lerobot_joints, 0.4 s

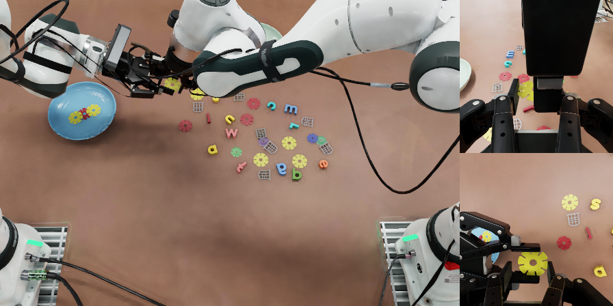R joints 37 34 25 -96 -10 146 74, 387 133 193, 7 34 -94, -20 -92 -34, 53. L joints -9 18 -11 -134 -86 114 149, 395 131 184, -21 -92 -34, -98 22 0, 41. Camera -214 -5 1083, 42 -1 -91, -2 -100 0
{"right_j1.pos": 36.5, "right_j2.pos": 34.2, "right_j3.pos": 24.8, "right_j4.pos": -95.8, "right_j5.pos": -9.8, "right_j6.pos": 145.6, "right_j7.pos": 74.1, "right_grip.pos": 60, "left_j1.pos": -9.5, "left_j2.pos": 18.3, "left_j3.pos": -11.5, "left_j4.pos": -133.6, "left_j5.pos": -85.9, "left_j6.pos": 113.7, "left_j7.pos": 149.3, "left_grip.pos": 47}

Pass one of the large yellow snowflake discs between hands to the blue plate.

{"right_j1.pos": 36.6, "right_j2.pos": 33.8, "right_j3.pos": 24.2, "right_j4.pos": -96.2, "right_j5.pos": -9.8, "right_j6.pos": 145.7, "right_j7.pos": 74.4, "right_grip.pos": 60, "left_j1.pos": -9.4, "left_j2.pos": 18.6, "left_j3.pos": -11.4, "left_j4.pos": -133.7, "left_j5.pos": -85.9, "left_j6.pos": 113.6, "left_j7.pos": 149.4, "left_grip.pos": 1}
